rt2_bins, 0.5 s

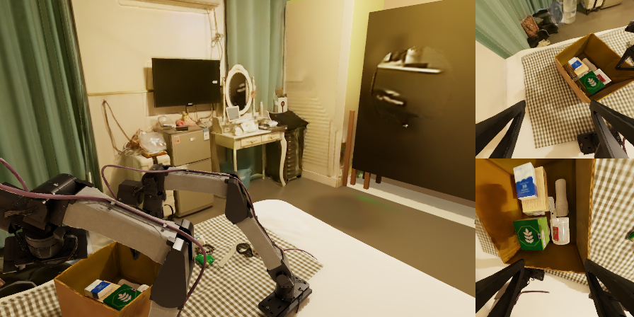R 296 89 216, 2 20 -98, 20 -96 -19, 84. L 230 340 361, 65 -6 -76, -25 -96 -13, 89. Camera -439 409 772, 68 -66 -32, -69 -72 0

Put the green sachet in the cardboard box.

0 142 73 126 116 129 114 16 128 128 128 128 128 128 0
